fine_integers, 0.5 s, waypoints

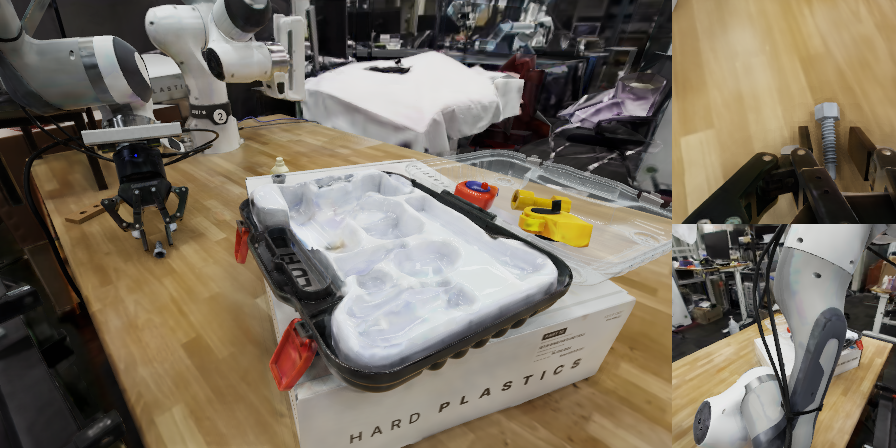R 379 179 15, -26 -59 -76, -92 39 2, 30. Camera 196 -368 330, 67 55 -50, 64 -77 0
37940,17947,1477,13914,-20794,4930,3004

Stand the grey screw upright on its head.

37712,17760,1364,13869,-20954,5058,3031
